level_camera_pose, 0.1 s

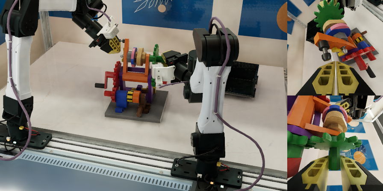R 73 573 1183, -55 -5 83, -1 -100 -7, 22. L -96 565 1243, 73 67 -14, -49 37 -79, 0. Camera 756, 0 52 85, 100 0 0
R518643546445495583499400493022 L476641561573567486451537421000

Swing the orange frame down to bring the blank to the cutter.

R518643546445495583499400493000
